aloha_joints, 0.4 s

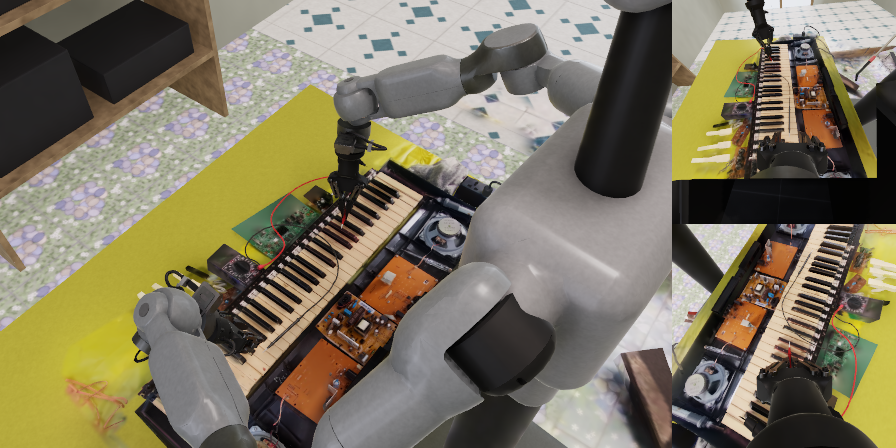R joints 6 59 -68 51 9 11 -66, 531 -167 94, -15 24 -96, 87 50 -1, 7. L joints 36 -39 9 -83 1 9 69, 428 223 154, 2 -54 -84, -100 -3 0, 45. Camera -98 551 1224, 43 -47 -77, -74 -68 0
[0.624, -0.686, 0.150, -1.452, 0.023, 0.165, 1.213, 0.50, 0.099, 1.031, -1.180, 0.897, 0.152, 0.191, -1.154, 0.08]

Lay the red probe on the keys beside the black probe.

[0.624, -0.686, 0.150, -1.452, 0.023, 0.165, 1.213, 0.50, 0.088, 0.988, -1.152, 1.126, 0.198, -0.118, -1.087, 0.00]
